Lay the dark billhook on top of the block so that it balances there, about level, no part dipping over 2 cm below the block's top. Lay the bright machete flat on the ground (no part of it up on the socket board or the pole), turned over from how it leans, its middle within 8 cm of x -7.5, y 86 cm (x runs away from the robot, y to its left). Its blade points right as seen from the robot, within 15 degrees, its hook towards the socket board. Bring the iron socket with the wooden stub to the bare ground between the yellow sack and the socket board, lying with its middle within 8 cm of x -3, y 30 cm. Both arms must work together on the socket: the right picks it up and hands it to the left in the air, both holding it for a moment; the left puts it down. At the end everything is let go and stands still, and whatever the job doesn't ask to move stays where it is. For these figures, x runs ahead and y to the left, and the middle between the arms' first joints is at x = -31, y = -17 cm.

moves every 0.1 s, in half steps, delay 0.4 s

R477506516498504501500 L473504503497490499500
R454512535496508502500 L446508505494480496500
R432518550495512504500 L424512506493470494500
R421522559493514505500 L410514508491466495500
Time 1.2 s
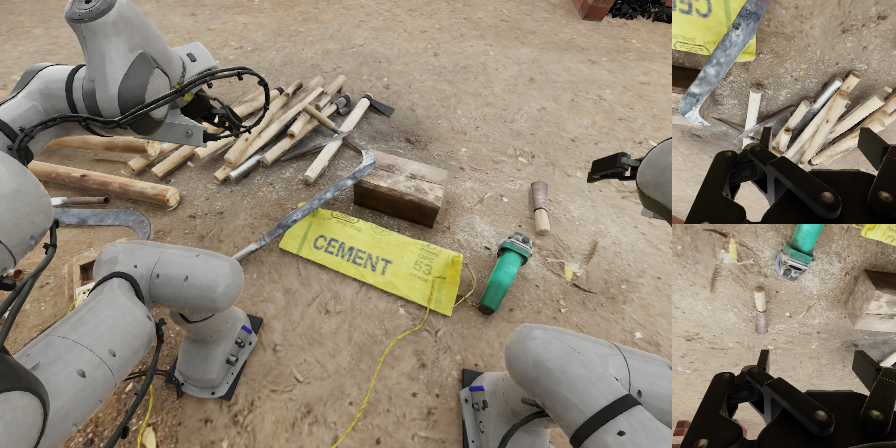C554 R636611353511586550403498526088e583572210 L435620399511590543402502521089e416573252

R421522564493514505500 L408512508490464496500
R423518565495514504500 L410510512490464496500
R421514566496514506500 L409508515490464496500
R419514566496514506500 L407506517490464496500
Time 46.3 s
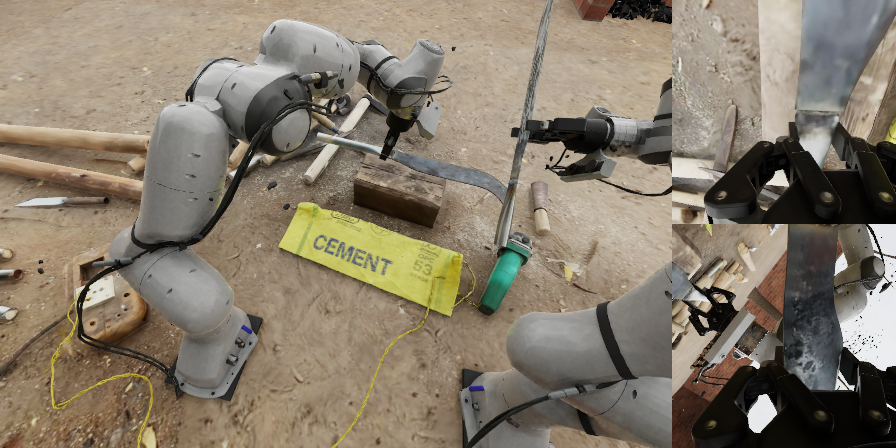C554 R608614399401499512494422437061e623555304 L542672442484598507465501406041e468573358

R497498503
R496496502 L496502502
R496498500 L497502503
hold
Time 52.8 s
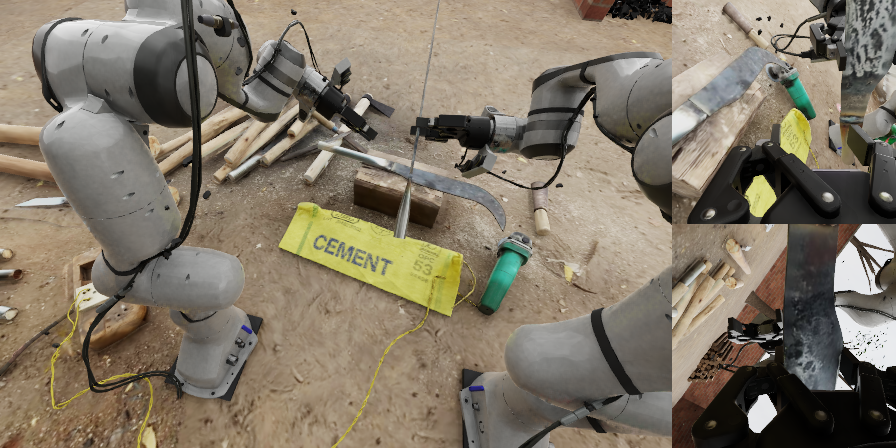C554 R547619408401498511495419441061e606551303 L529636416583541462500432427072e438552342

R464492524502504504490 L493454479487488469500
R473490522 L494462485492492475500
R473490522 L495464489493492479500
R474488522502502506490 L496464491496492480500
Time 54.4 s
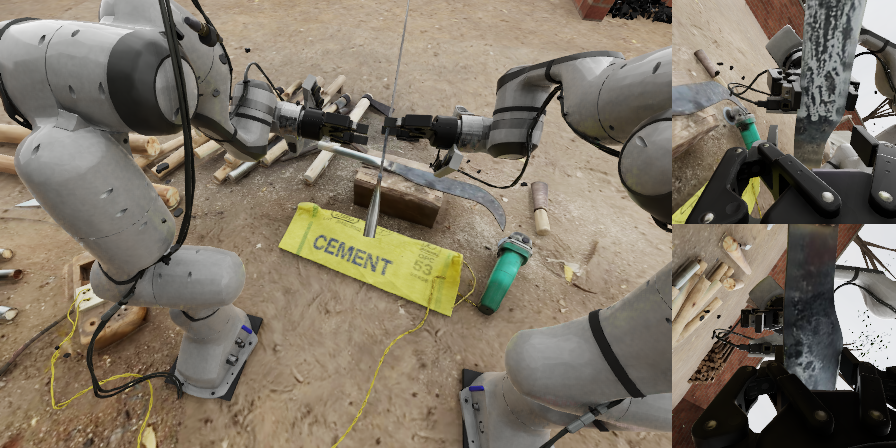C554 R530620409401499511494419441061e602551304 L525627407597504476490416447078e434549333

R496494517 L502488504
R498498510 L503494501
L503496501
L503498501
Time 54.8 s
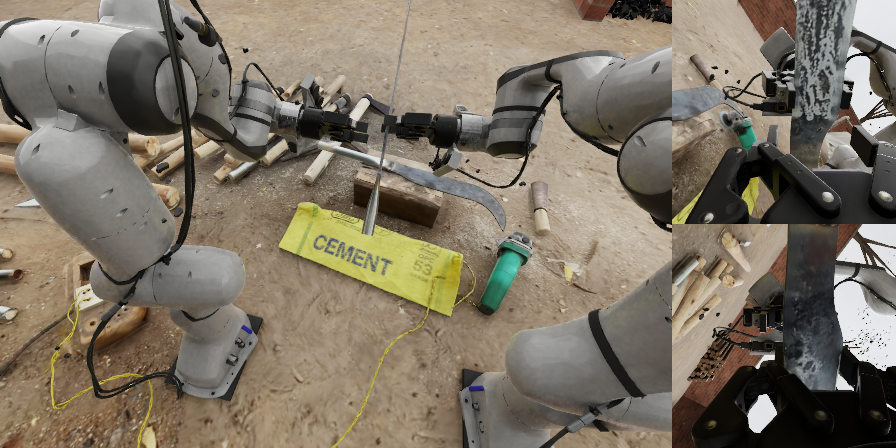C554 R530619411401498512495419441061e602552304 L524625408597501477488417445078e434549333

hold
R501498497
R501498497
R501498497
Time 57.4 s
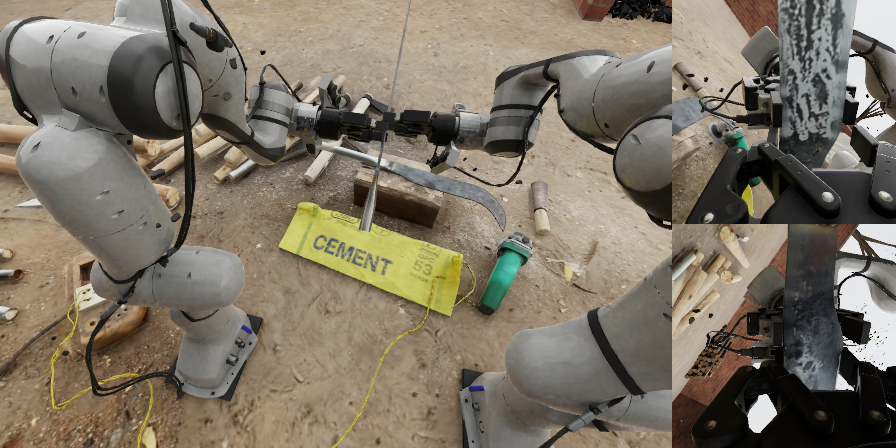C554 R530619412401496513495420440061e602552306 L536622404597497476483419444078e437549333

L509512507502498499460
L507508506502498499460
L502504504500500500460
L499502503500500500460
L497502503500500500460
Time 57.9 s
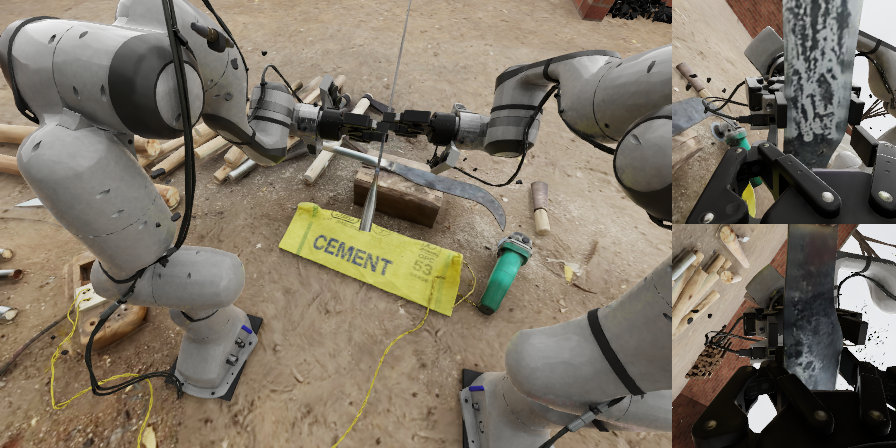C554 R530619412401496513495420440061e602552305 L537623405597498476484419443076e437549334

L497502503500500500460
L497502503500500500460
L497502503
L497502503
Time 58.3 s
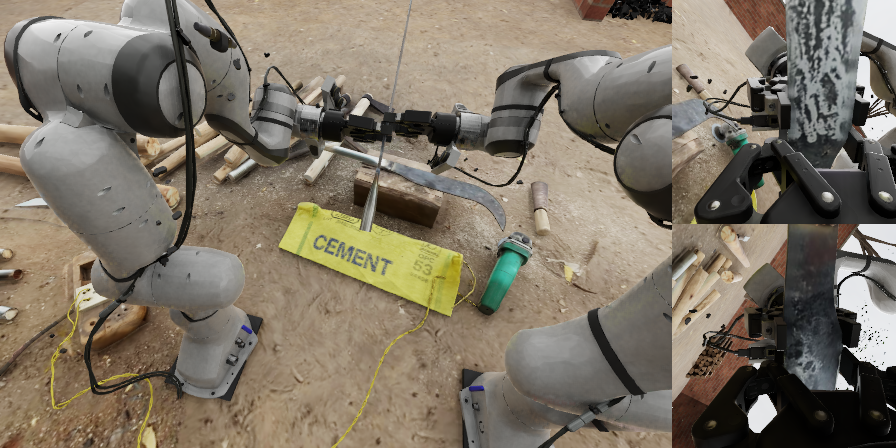C554 R530619412401496513495420440061e602552305 L538624405597497476484420443059e437550335

L497502503
L497502503
L497502503
L497502503
L497502503
L497502503
L497502503
L497502503
L497502503
L497502503
L497502503
L497502503
L497502503
L497502503
L497502503
R497498499500498500527 L497502503
R497498499500498500528 L497502503
R497498499500498500527 L497502503
R501504502500500500520
R509508505499502498511
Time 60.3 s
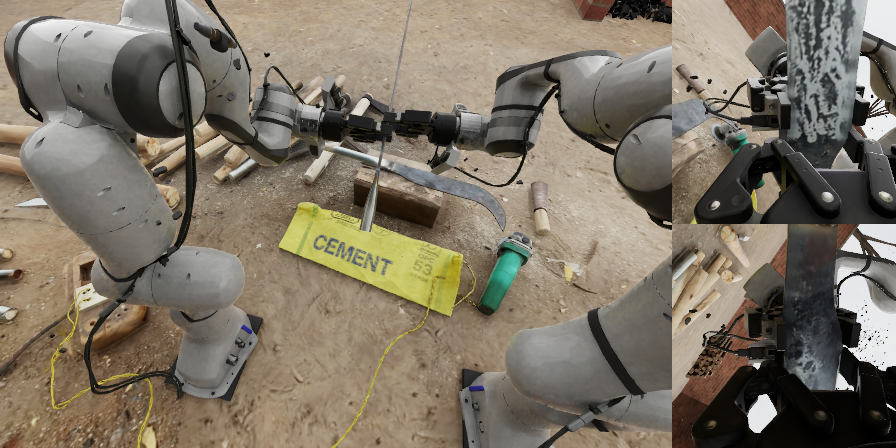C554 R530619413401496513495420440061e602552305 L538624405597497476484420443059e437550335

R514512507 L498492496
R514512507 L498492496
R514512507 L498492496
R514512507 L498490496
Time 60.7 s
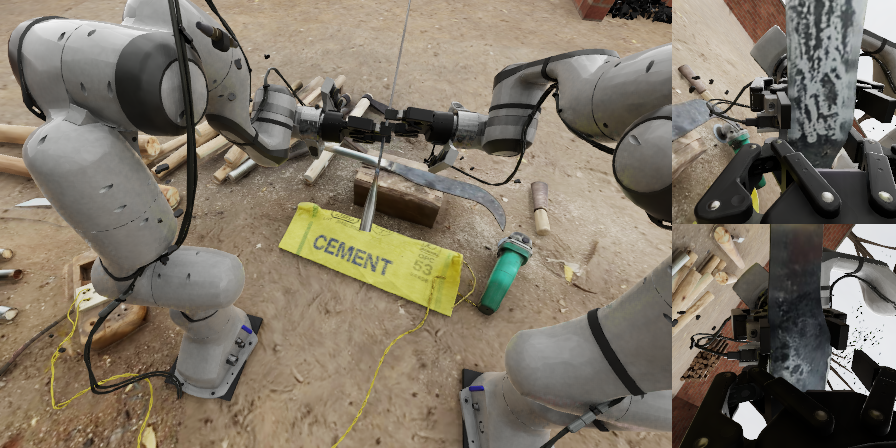C554 R528617411401495511498420440088e602552305 L537625406597497477484420443059e437550336

R510512504 L498490496
R504512500 L498488496
R499514498 L500486496
R497514497 L500486496
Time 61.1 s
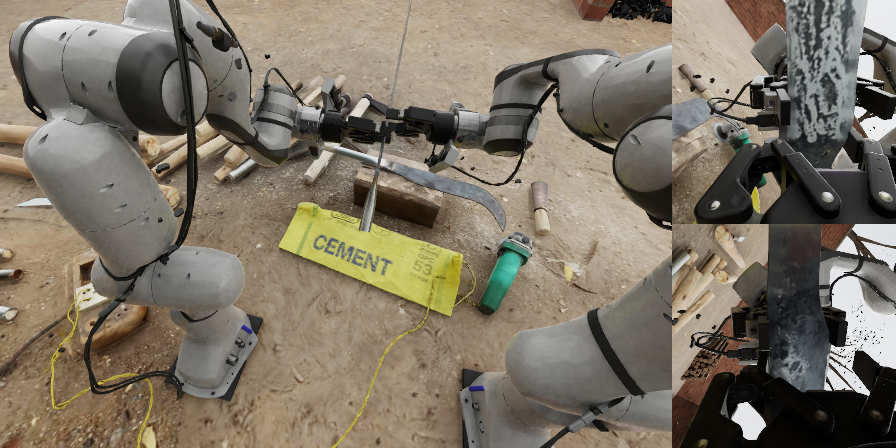C554 R529617412401495512497420440088e602552305 L537625406597498477484420443059e437550336

R515514494 L470484502500500500490
R534516492 L441482510
R550516490 L415482514503502501490
R546516485 L424480510
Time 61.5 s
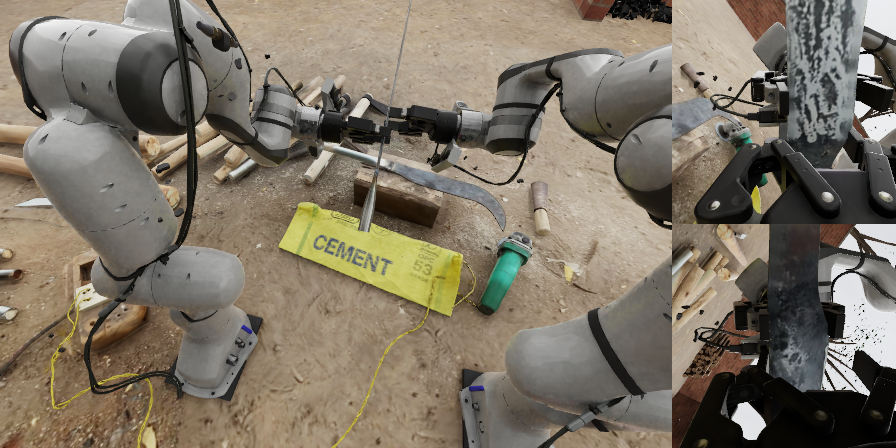C554 R530617413401495513497420440088e602552305 L537626406597498477485420443059e437550336

R547520482 L424476506504504500490
R545522479496498495500 L428472500504506500490
R551524476495498493500 L424470499504506500490
R539522479495498493500 L441468499504506498490
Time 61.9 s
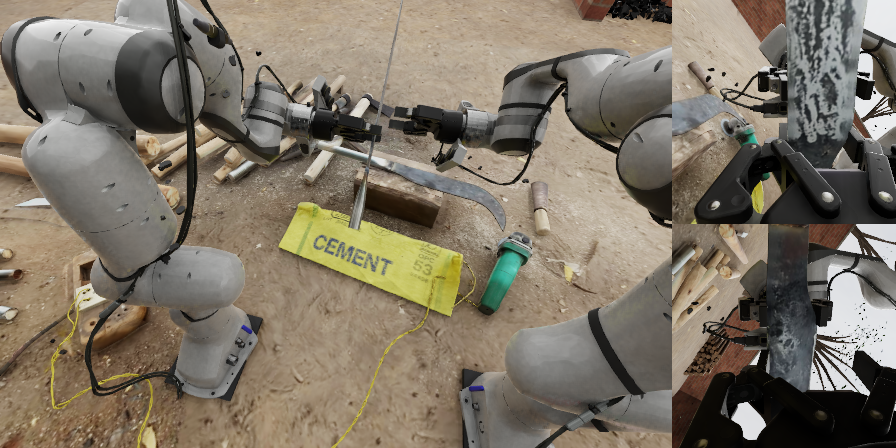C554 R535617413401495514496420440088e603552305 L530626409597500477487419443059e436550336

R542522480494498492500 L436468503504506500490
R543522480494498492500 L433470506507508501490
R552524478494500490500 L424472510508510503490
R541522478494500492500 L440472508507508501490
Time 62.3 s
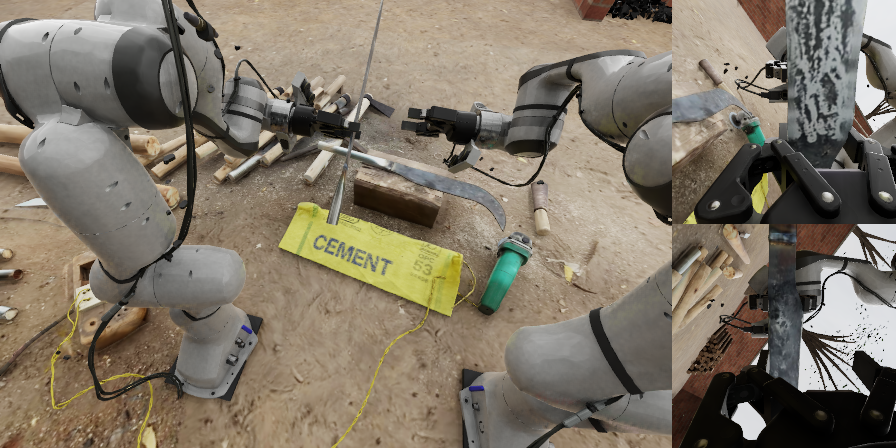C554 R543617413401496514495420440088e605552304 L517627412597503477489420442059e433550336

R541524478494500490500 L438472513508510503490
R541526478492500486500 L436476514509510505490
R545528479490502482500 L427478518509512507490
R535526481491502484500 L443478515509510505490
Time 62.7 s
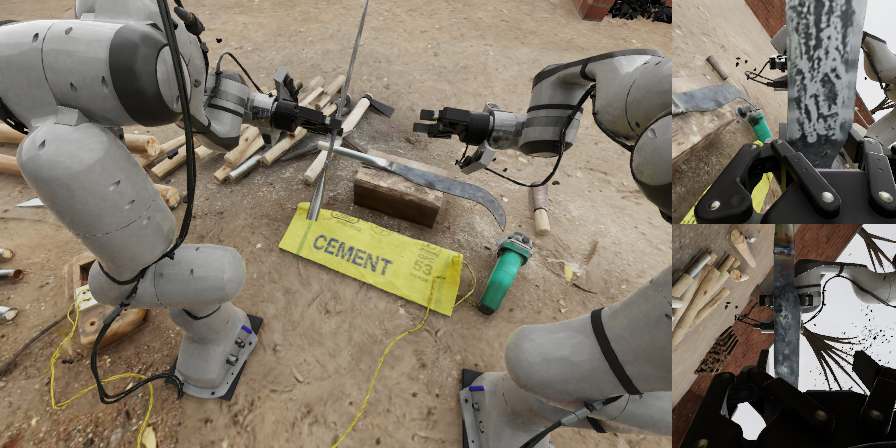C554 R550618412401499515492419442088e606551303 L505626414597507476491421440059e430549335

R537528484490504482500 L439482519509512505490
R539532484490504480500 L436486523509514507490
R544536486489506479500 L427490527511516511490
R537534489490506482500 L443490524509514507490
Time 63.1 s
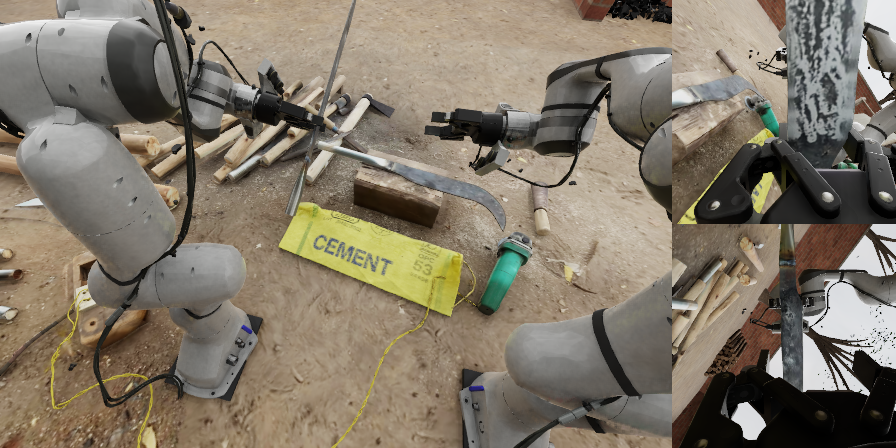C554 R557619411401504516487418444088e607550301 L494626417596514475494423437059e428549335

R537534489490506480500 L440492527512514508490
R539536490489506479500 L438494528513516510490
R544538490488506477500 L429496532516518513490
R534534492491506480500 L444494528514516507490
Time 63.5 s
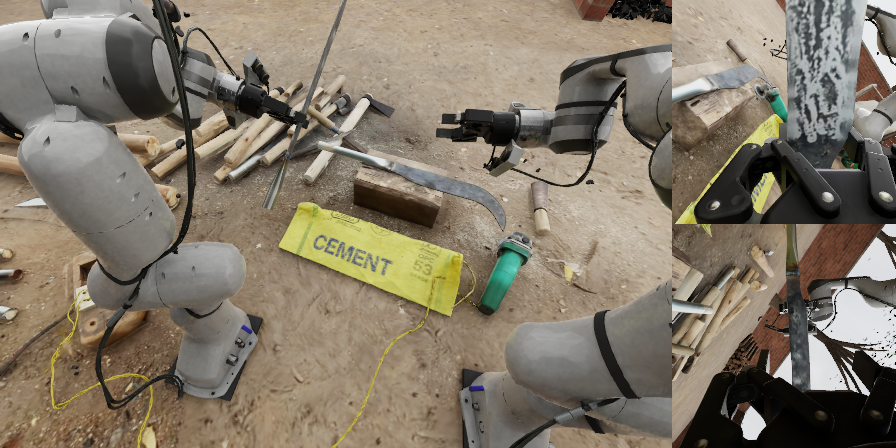C554 R563620409402511518481417448088e607549298 L483626420594522472498425434059e426550336

R536534492491506480500 L441496529515516509490
R539536490489506479500 L435498532517518510490
R546538490488506477500 L426502535520520516490
R537534491490506480500 L443498529517518510490
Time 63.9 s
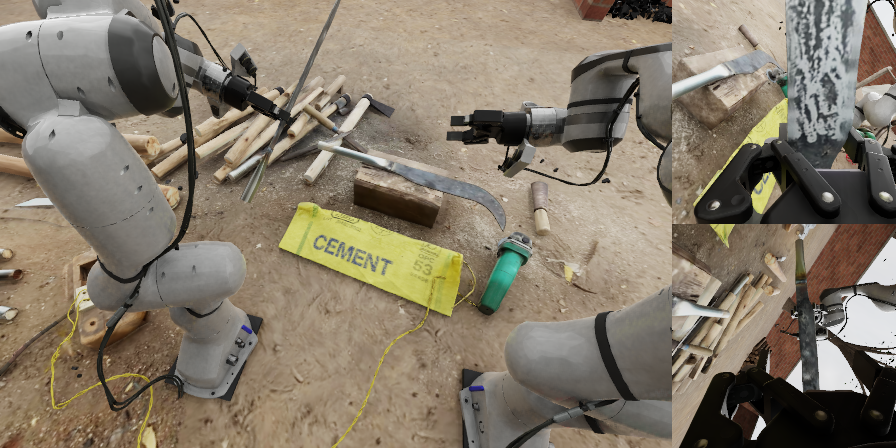C554 R569621408404519519474416452088e607548295 L472627424590532470503429430059e425551339

R538534493491506480500 L441498531517518510490
R540536492491506478500 L438500533518520512490
R546538491488506477500 L426502535520522516490
R536532493491506480500 L443498530515520511490
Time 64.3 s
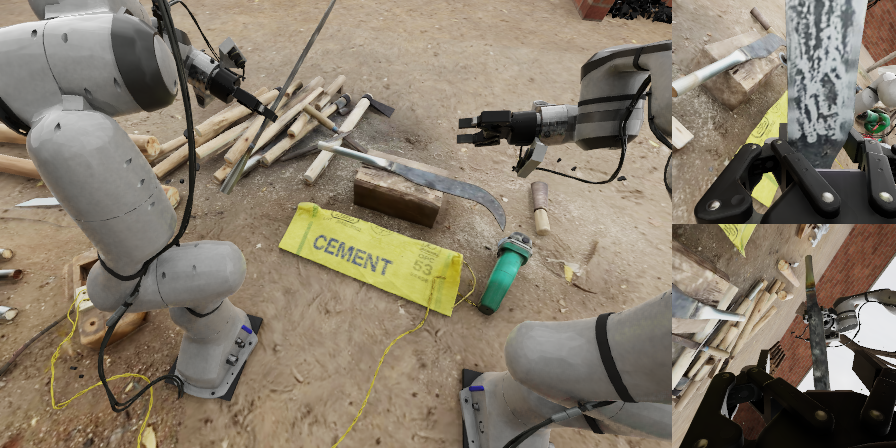C554 R575623407406527521467417456088e607548293 L461629428585543469506434425059e423552342

R539532494491506480500 L440498532515520511490
R541532494491506478500 L435502532516520513490
R547536493488506477500 L424506536518522516490
R539530494491506480500 L441502529515518511490
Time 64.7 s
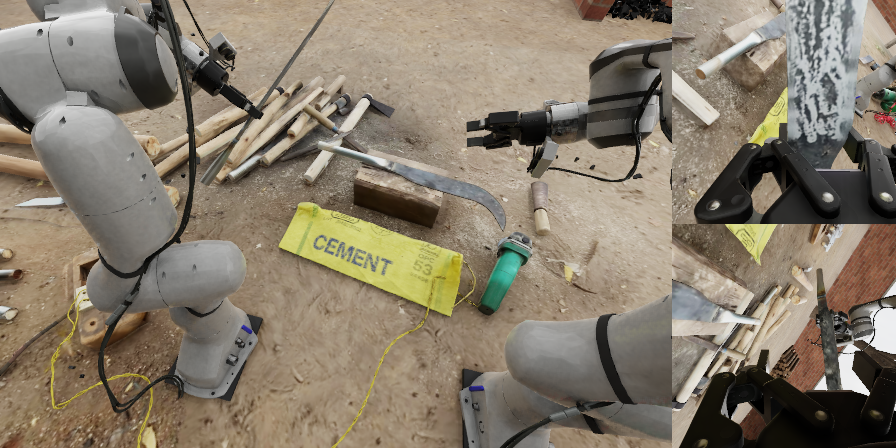C554 R581625406409535522459418460088e607547291 L450631432578554468509441420059e422554345

R542530496491506480500 L439502530516518513490
R544532497491506478500 L434504530516518513490
R550534496488506477500 L422508531518520516490
R540530498492504482500 L439506530516518513490
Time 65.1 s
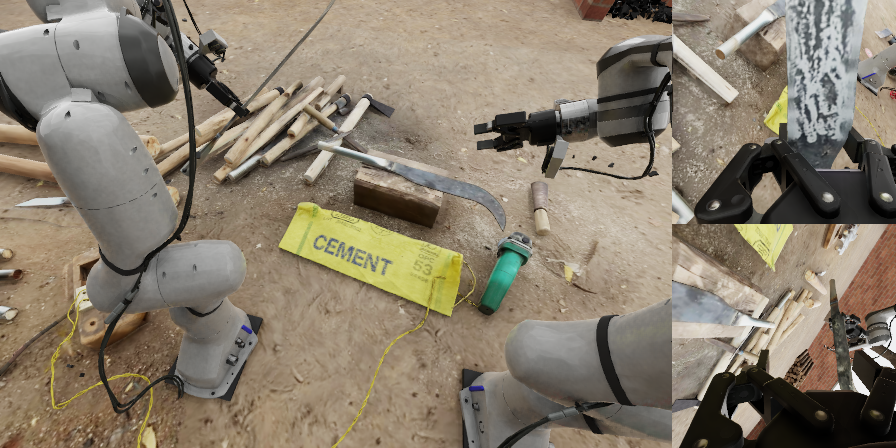C554 R587627405412542523452420465088e607547289 L439633436570564468510447416059e420555348

R542528502492506482500 L434508530516518513490
R546530502491506480500 L431512531519518514490
R553532502490506476500 L420516532520518517490
R543528504491504480500 L438512528516516513490
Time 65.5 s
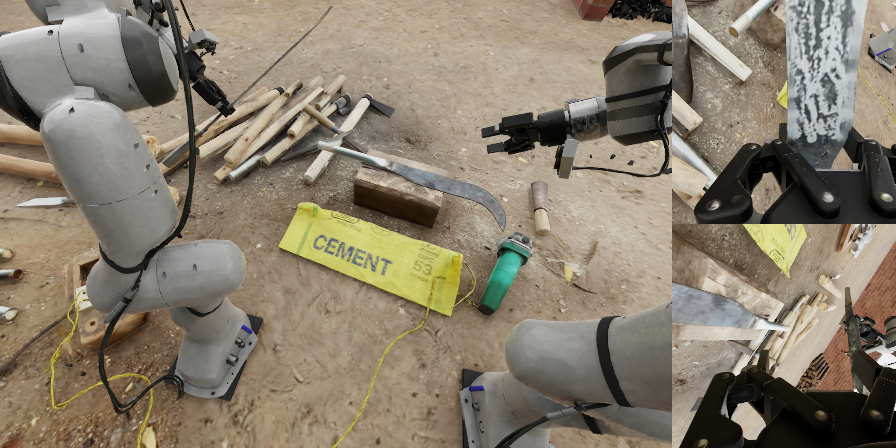C554 R593629404417550524445422470088e606546287 L428634439562572469510453413059e419557350

R544528506491504480500 L434512523516516513490
R548530506491506478500 L429514523516518513490
R554534505490506476500 L417516524520518516490
R544530507494504481500 L435512521515516511490
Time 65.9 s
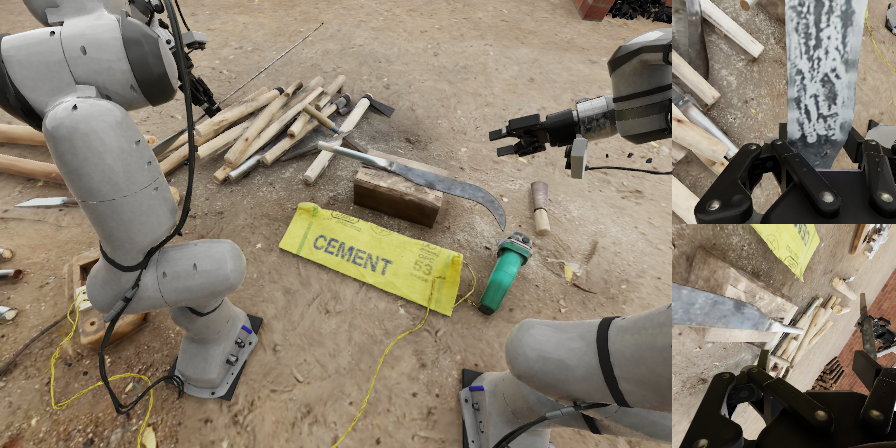C554 R599631403421557524439425475088e606546286 L417637441554579471510459409059e418558352

R544530507494506481500 L432512518515516511490
R550532510493506479500 L428514515514518513490
R556536509491506478500 L417518515517518515490
R545530509492504482500 L436514514514516512490
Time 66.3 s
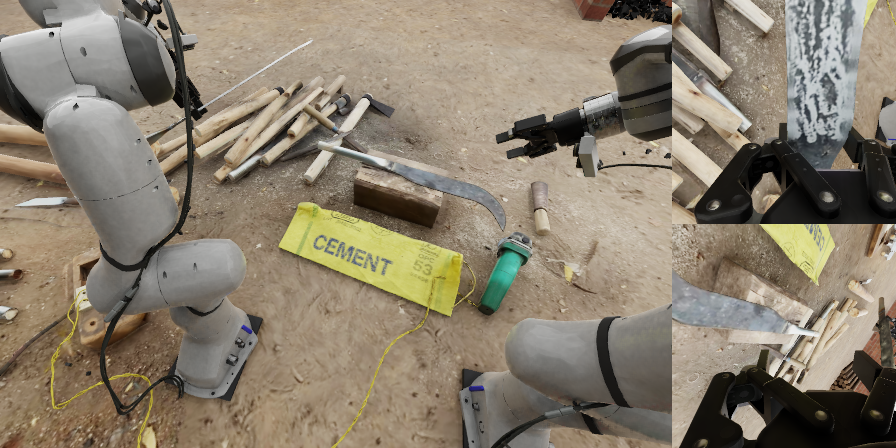C554 R605633403427564524432429480088e607546286 L405639442547584473510465407059e416558352

R548532510492506482500 L432514509513516510490
R551536513493506479500 L429516506513516510490
R558540515492506475500 L417520504514518512490
R547536515494504481500 L436516503513516510490
